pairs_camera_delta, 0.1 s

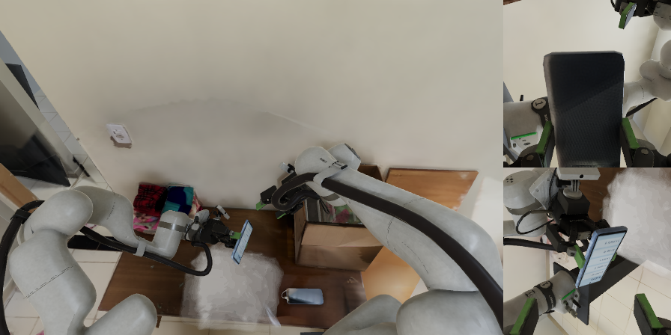R 51 152 894, -67 57 47, 73 40 56, 90. L -35 267 964, 88 6 -47, -32 -66 -68, 63. Camera 1273, -3 -68 -73

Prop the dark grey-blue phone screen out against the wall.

R: position x=-26 y=+6 z=+7 rotation rx=-3.4 ry=-5.5 rz=+1.8 grip=+1 | L: position x=-15 y=-58 z=-3 rotation rx=-2.1 ry=+1.9 rz=-15.5 grip=-40
